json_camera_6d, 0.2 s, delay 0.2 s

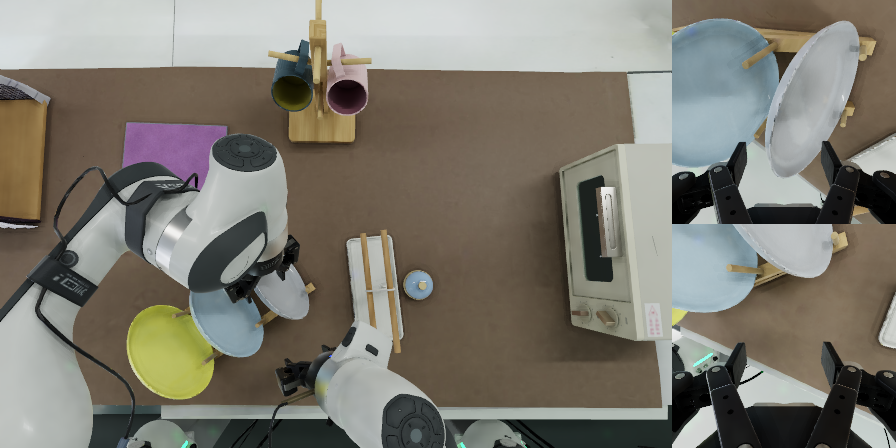R -53 244 680, -38 9 92, 90 -20 39, 70. L -131 115 687, -9 57 82, 77 -49 42, 70. Camera 875, 1 -11 -99
{"right": {"position": [-0.053, 0.244, 0.680], "rotation": [-0.219, -0.976, 0.010, 0.900, -0.198, 0.389], "gripper": 0.070}, "left": {"position": [-0.131, 0.115, 0.687], "rotation": [-0.637, -0.665, 0.389, 0.765, -0.485, 0.423], "gripper": 0.070}}

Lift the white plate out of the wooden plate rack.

{"right": {"position": [-0.054, 0.244, 0.680], "rotation": [-0.218, -0.976, 0.010, 0.900, -0.198, 0.388], "gripper": 0.070}, "left": {"position": [-0.129, 0.113, 0.692], "rotation": [-0.630, -0.670, 0.393, 0.772, -0.487, 0.408], "gripper": 0.027}}
